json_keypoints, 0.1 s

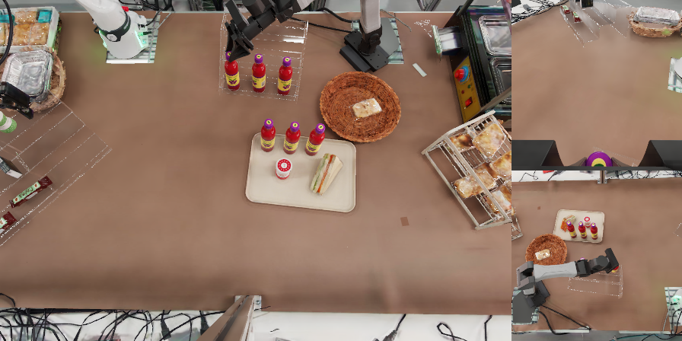R 517 -180 179, 87 -16 -47, -19 -98 0, 25. Camera 844 473 1049, -18 -28 -94, -83 56 -1
{"arm": {"points": [413.6, -160.0, 236.0, 521.6, -157.5, 179.2, 513.2, -201.7, 179.1]}}

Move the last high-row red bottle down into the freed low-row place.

{"arm": {"points": [413.4, -159.9, 236.1, 523.9, -143.7, 179.3, 510.3, -215.2, 179.0]}}
